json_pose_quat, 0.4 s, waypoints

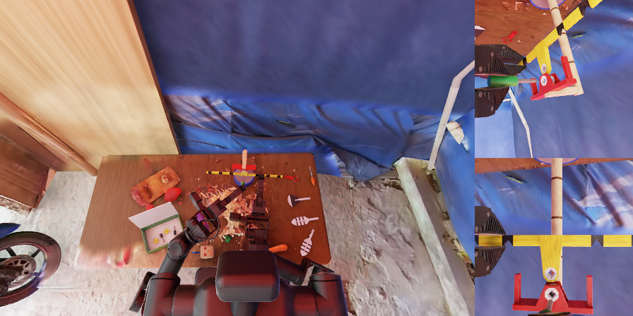R 486 -93 212, 99 -13 0, 0 0 100, 15. L 409 -3 281, 66 -72 -24, -3 -34 94, 15. Camera 64 8 1268, 45 1 -90, -1 -100 -1
{"right": {"position": [0.486, -0.093, 0.212], "rotation": [0.531, 0.531, 0.467, 0.467], "gripper": 0.015}, "left": {"position": [0.409, -0.003, 0.281], "rotation": [0.541, 0.765, 0.188, 0.295], "gripper": 0.015}}

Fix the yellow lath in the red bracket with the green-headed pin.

{"right": {"position": [0.486, -0.092, 0.218], "rotation": [0.531, 0.530, 0.469, 0.467], "gripper": 0.000}, "left": {"gripper": 0.000}}
